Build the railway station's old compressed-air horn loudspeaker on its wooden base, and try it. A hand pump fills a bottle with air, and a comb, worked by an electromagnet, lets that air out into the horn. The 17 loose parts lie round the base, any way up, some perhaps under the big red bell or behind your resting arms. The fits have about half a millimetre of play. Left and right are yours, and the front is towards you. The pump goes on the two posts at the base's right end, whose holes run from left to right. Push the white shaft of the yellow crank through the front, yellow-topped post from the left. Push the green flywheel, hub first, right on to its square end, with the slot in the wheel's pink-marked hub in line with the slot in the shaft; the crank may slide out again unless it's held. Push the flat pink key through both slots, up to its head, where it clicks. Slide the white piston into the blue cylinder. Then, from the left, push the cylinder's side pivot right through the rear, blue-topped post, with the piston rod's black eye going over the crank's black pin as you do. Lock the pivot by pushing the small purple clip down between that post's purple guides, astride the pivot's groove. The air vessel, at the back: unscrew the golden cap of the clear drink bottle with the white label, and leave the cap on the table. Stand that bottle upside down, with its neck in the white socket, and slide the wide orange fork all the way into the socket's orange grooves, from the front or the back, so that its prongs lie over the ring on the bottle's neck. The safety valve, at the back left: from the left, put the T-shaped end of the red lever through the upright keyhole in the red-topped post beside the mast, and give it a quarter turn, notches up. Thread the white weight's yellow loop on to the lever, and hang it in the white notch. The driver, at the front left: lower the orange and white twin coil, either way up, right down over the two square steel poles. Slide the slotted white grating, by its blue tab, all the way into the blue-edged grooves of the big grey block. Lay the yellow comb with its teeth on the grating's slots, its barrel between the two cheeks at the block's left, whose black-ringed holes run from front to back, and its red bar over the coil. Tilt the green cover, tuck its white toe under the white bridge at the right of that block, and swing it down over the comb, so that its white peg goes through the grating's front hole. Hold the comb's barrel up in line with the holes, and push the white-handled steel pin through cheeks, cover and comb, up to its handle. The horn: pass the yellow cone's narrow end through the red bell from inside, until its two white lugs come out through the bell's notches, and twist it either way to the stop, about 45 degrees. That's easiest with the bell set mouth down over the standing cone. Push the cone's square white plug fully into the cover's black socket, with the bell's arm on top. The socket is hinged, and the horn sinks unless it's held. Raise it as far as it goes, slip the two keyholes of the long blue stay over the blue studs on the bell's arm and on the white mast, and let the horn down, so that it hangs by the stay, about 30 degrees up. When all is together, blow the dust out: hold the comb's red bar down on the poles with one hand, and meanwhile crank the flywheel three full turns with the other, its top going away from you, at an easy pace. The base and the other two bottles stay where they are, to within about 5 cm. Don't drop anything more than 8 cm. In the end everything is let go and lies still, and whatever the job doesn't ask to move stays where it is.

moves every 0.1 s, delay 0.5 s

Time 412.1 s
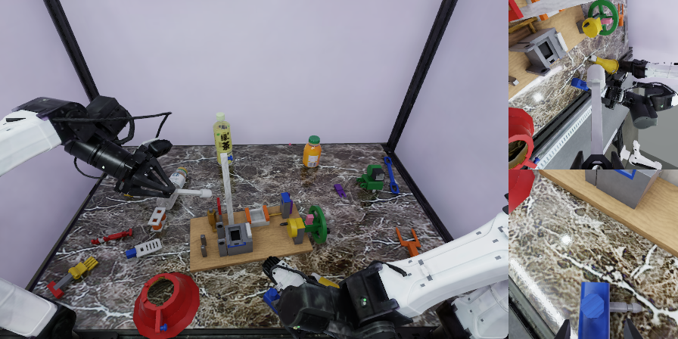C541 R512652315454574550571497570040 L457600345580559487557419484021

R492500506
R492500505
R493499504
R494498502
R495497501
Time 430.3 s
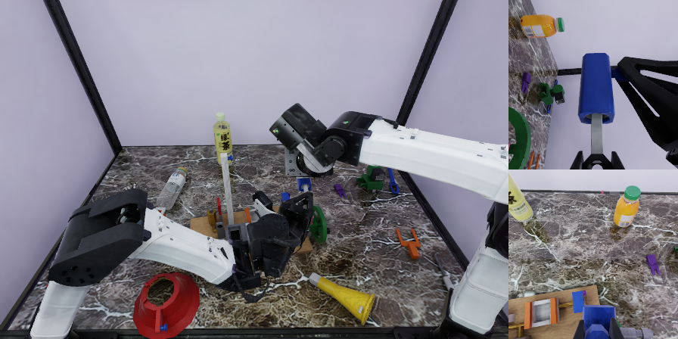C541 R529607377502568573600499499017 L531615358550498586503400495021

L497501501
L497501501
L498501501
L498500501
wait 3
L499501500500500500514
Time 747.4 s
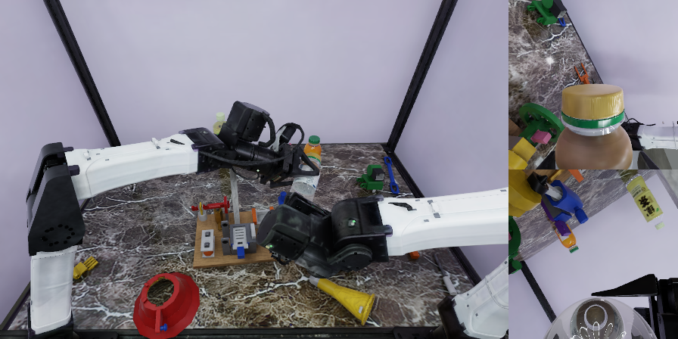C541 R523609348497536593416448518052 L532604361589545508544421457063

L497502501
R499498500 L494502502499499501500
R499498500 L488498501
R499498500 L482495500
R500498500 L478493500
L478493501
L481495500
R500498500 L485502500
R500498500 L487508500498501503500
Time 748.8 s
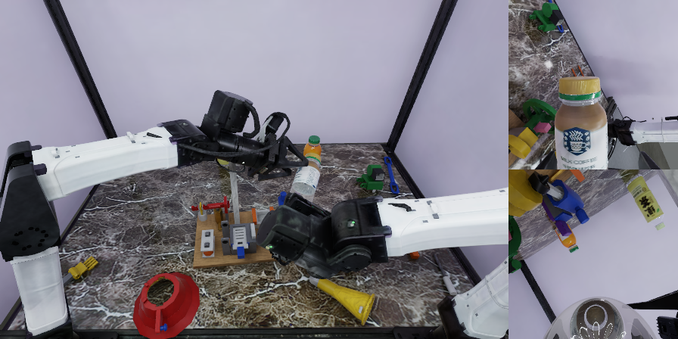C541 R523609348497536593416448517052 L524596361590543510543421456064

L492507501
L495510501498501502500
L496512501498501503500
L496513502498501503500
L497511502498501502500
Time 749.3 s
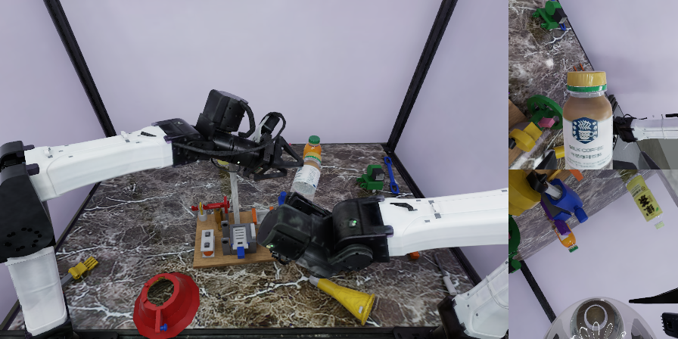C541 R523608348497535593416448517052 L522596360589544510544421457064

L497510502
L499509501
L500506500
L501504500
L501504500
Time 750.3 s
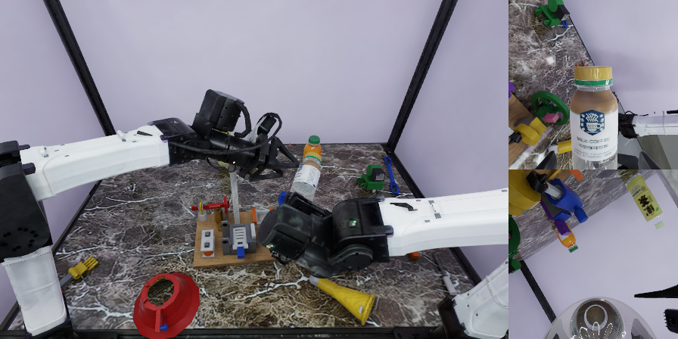C541 R523608348497535593416448517052 L520597360589545508544421457064

L501502501
L501502501
L501502501
L501502501
L501502501
L501502501
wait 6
R506500501498501502490 L500499499503501501500
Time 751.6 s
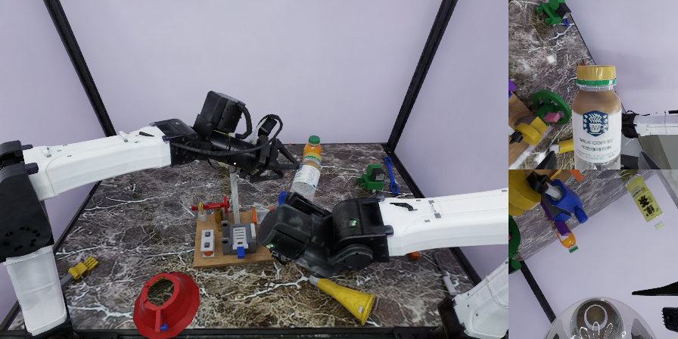C541 R523608348497536593416448517052 L520598360589546508544421457064

R512500502496503504490 L501500498505502501500
R527500504492507507490 L501501496511504502500
R541501505489510509490 L502502494516506503500
R538502504489509508490 L502502493515505503500
R542504503488510508490 L501503493517506504500
R543508502486510508490 L502503490519507505500
R540511501486509507490 L502501490518507504500
R544510501485510508490 L502501489520507505500
R544510500485510509490 L501502489521507505500
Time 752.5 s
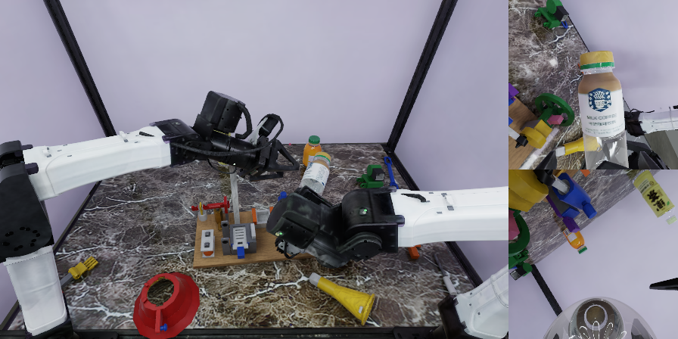C541 R530607350500541591422443526052 L520599361588546508543425449064

R539511500485509508490 L500501490519506504500
R541511500484510508490 L500499489520507504500
R540511500483509509490 L499496489521507504500
R536512499484508508490 L499491490521507502500
R538511498484508510490 L499491489522507503500
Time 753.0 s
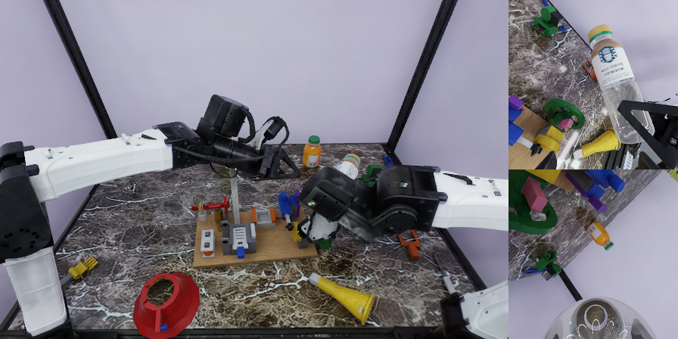C541 R545606353505553585434438543052 L521601359587548510541438433064

R537511497483507510490 L499490489523508502500
R533512498484506508490 L499486490521507501500
R528512497483507510490 L499485489524508501500
R521512496482507512490 L500484488526509501500
R512510494482509516490 L501485487529510501500
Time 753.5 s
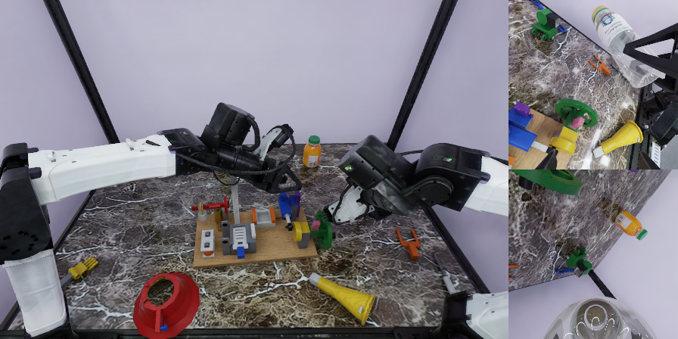C541 R562607356510566575451438561052 L522605357585552511538455419064

R502507493483511519490 L502484487531511501500
R491508491483511520490 L502484489532511501500
R487511490482514521490 L502483490532511501500
R488511490482517520490 L502482490532511501500
R488509490482519520490 L502482490532511500500
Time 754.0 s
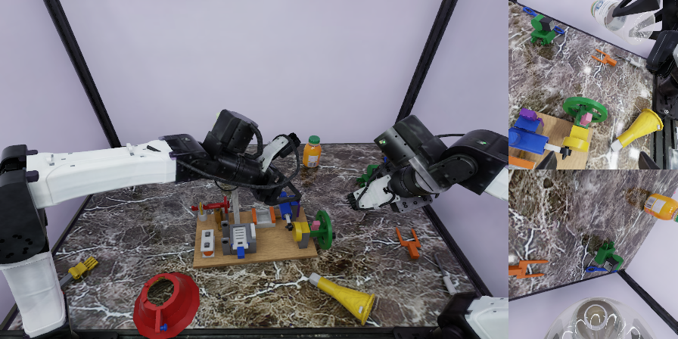C541 R577610358512578561471444578052 L522608354583555513530476408064

R489508490483520520490 L502482490532511500500
R490508489483520520490 L502483490532511500500
R490508489482521520490 L503482490532511500500
R489507489482521519490 L503481490532511500500
R488507490481522519490 L503481490532511500500
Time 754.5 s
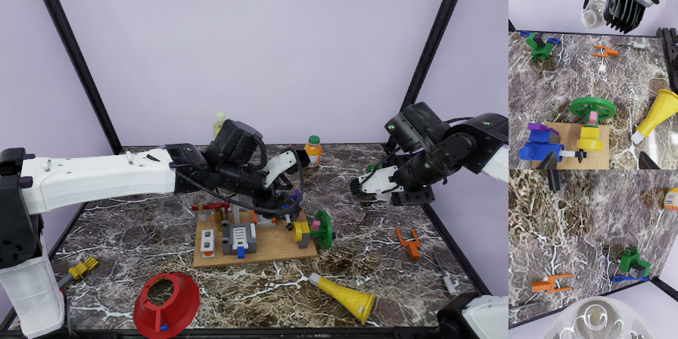C541 R577612357503589546496454589052 L523610349581556517515507401064

R487507489481522519490 L502481491532511500500
R488506489481521518490 L502480491531510500500
R488505489482521517490 L502480491530510499500
R488503490485516514490 L502479493524507498500
R488503490485516514490 L502480493524507498500
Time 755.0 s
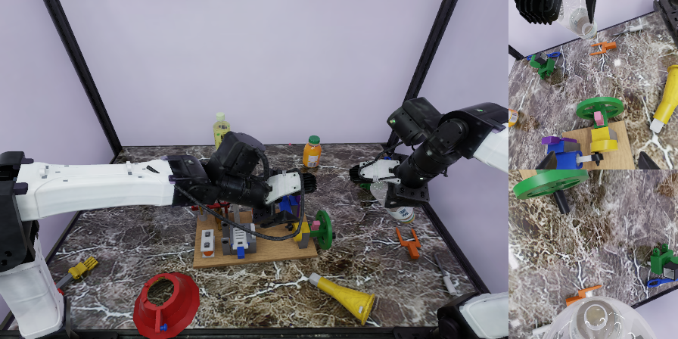C541 R576614355493595530529473592052 L524612345581555521496541409064

R489503491484517514490 L502479493524507498500
R490502492485514512490 L501479493521506498500
R491501493488510509490 L501479494515504497500
R490500493492505507490 L500477496510502495500
R492499493494503505490 L499477498507500494500
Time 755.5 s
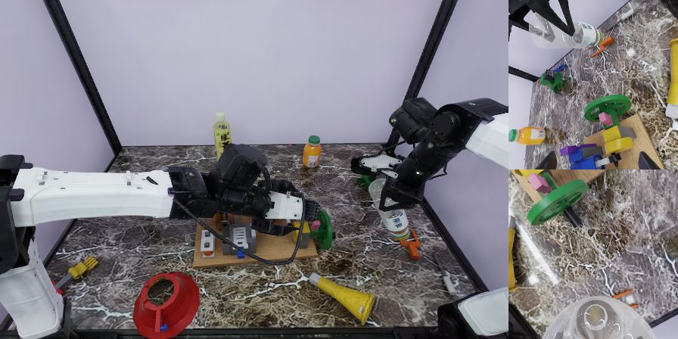C541 R575616354485597519550491586052 L525613343581553524483562424064

R493499494495502504490 L499478497505499494500
R493499495495501504490 L499479498504499494500
R494499496496500503490 L500480497503499495500
R495499497497500502490 L500487498502500496500
R497500498 L500496499
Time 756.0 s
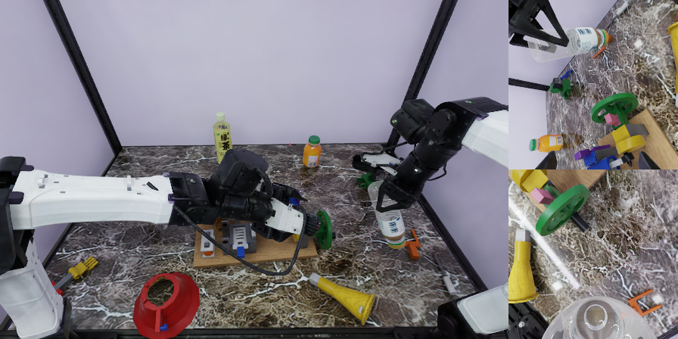C541 R574617353479597512561503579052 L525614341582551526475573436064

R499500498 L501503500
L500506500
L500505500
L500504500
L500504500
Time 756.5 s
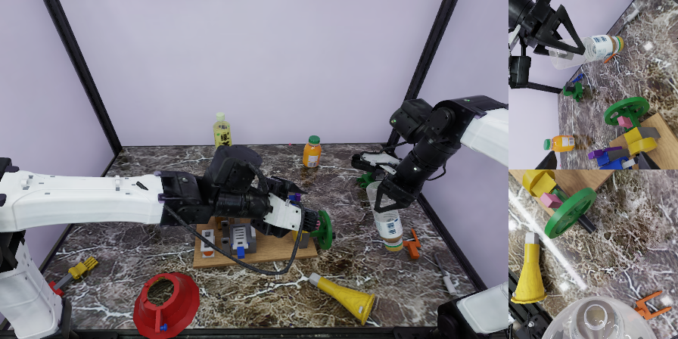C541 R572617352476597509563508577052 L525607341585545529480577439064

L501504500
L501504500
L501504500
L501504500
R499502500496506503490 L501505497506503503500
R498503499491512507490 L502506495514506505500
R496504497487518510490 L503507492520508506500
R496504496484521512490 L503507491524510506500
R495503495483523512490 L504505492527510505500
R494503494482523513490 L504502493528511505500
R493504493481523513490 L504498494529511504500
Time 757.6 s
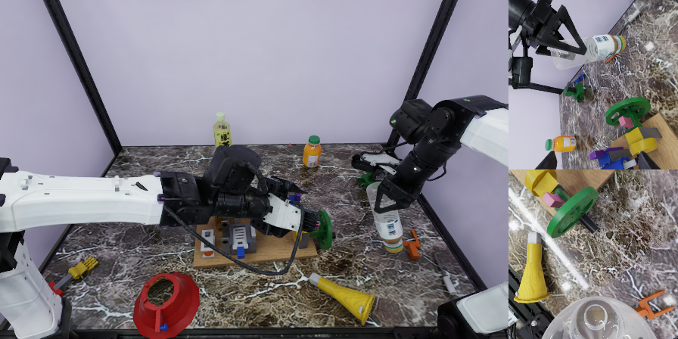C541 R572617351475597507564510576052 L525607341585545529479578441064

R493504492481523513490 L504496494529511503500
R493504491480523513490 L504496494529511503500
R493506490478523513490 L504496493529511503500
R493508489477523512490 L504494493528510503500
R493508489476523512490 L504494493528510503500
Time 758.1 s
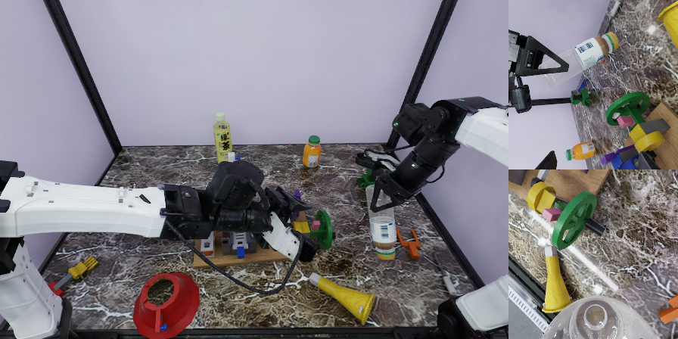C541 R571619351465594499577529557052 L526612336585545529465588467064

R493507488476523512490 L503494495523508502500
R493506489476523513490 L502494497519506501500
R493506489476523513490 L501493500512503500500
R492505489475523513490 L501493501508502499500
R492505489475523513490 L501494501504501499500
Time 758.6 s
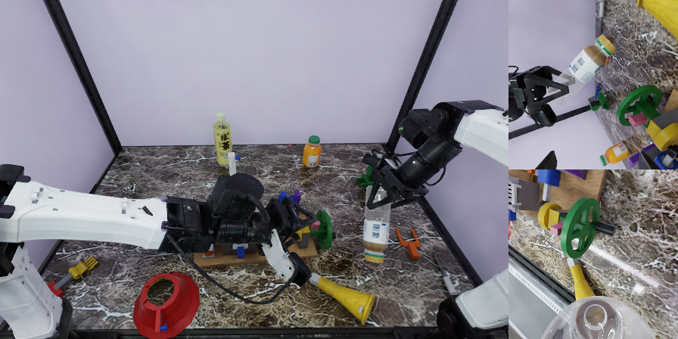C541 R569620351452588493583548528052 L527614333586541529457590500064

R492504490475523513490 L500494500503500499500
R492504491475522513490 L500495500
R492503493476522513490 L500495501
R492503493476522514490 L500495500
R492503494476522514490 L500495500
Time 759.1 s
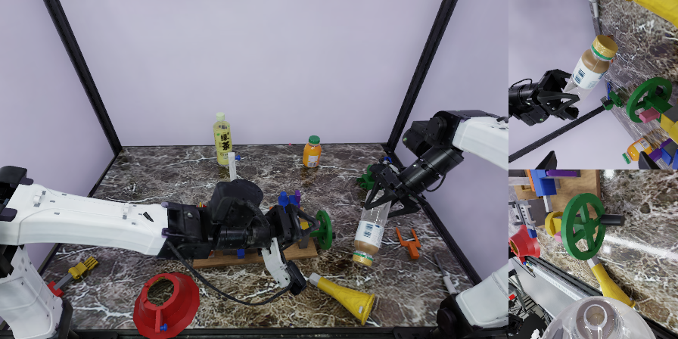C541 R568622349440579488580560494052 L528614332588538530456588518064

R492503495476522514490 L500496500
R492502496476521514490 L500496500
R492502496476521514490 L500497500
R493502497476521515490 L500497500
R493502497476521515490 L500497500
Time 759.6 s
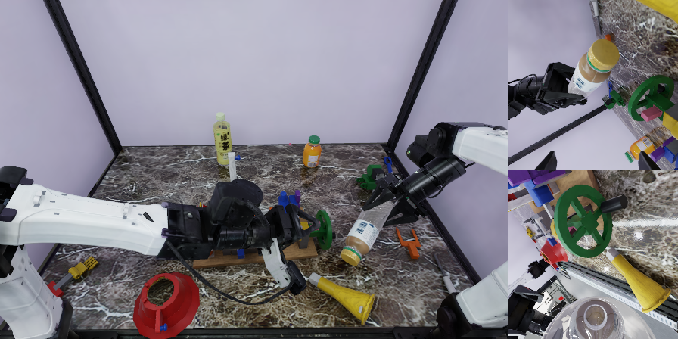C541 R567624347428568485567563460052 L528613332588538530455587520064

R493501497476521515490 L500497500
R493500498476520515490 L500498500
R493500498477519515490 L500498500
R494498499481516513490 L500498500
R495498499484513512490 L500498500
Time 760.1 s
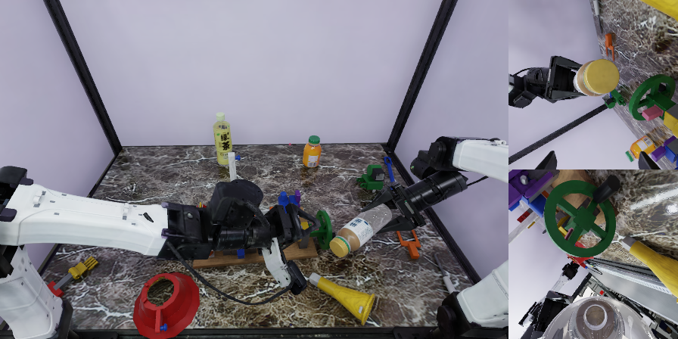C541 R565625345417555488547556431052 L528613332588537531456587520064

R497496500490509509490 L500498500
R498496500493507507490
R498497499495505506490
R498497498496504505490
R499497497496503505490
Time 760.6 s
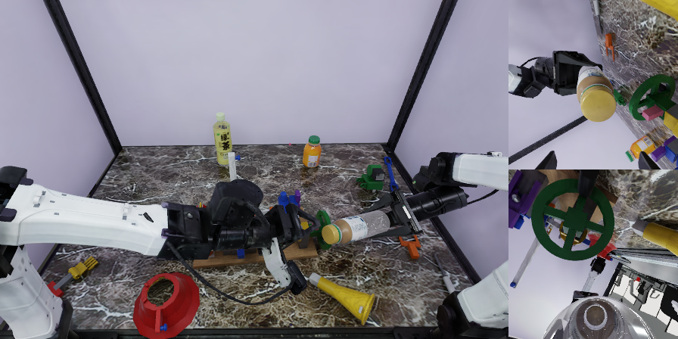C541 R563627345410542493526541412052 L528613332588537531456587520064

R499497497496503504490
R499498497497502504490
R499498497497502503490
R499498498
R500498498
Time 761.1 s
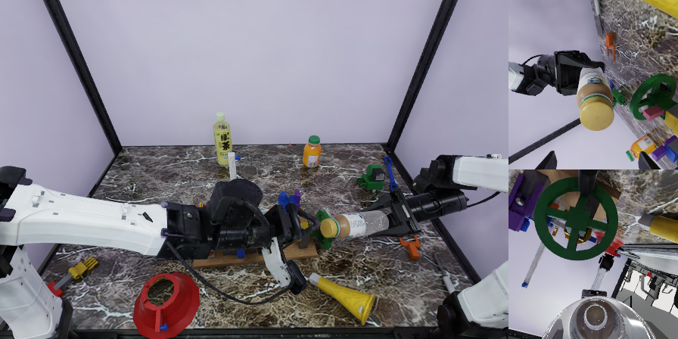C541 R563627345408539496520538410052 L528613332588537531456587520064

R500499499
hold
hold
hold
L502499503
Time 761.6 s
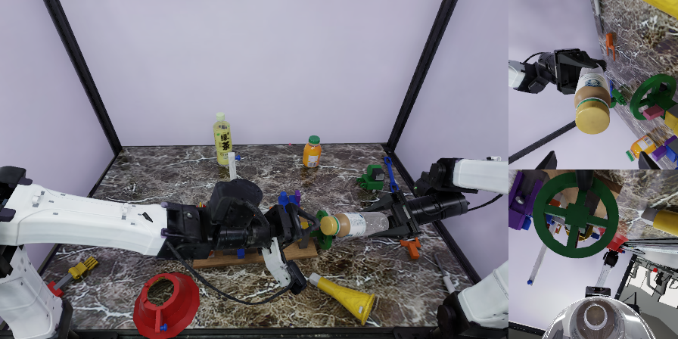C541 R562626345406535497516536408052 L528613332588537531456587520064

L504500507
L511500511
L519501513500500499500
L523506514
L522517514
L518522513498501504500
L514518511499501503500
L512514509
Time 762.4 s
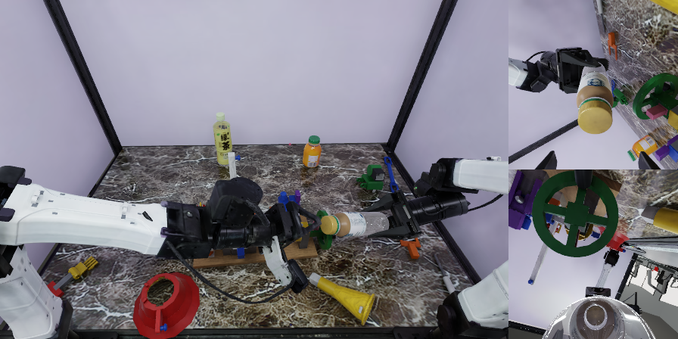C541 R562626345406535497516535408052 L529610332588535531458588521064

L511514508
L512515508499502502500
L513516508499502502500
L510516507499501503500
L509514507
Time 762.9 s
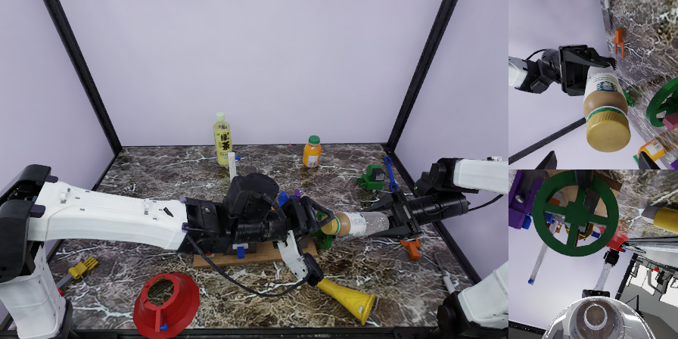C541 R562626345406535497516535408052 L535611335589534532458589521064

L508513507
L506514506
L505514506
L504513505
L504513505
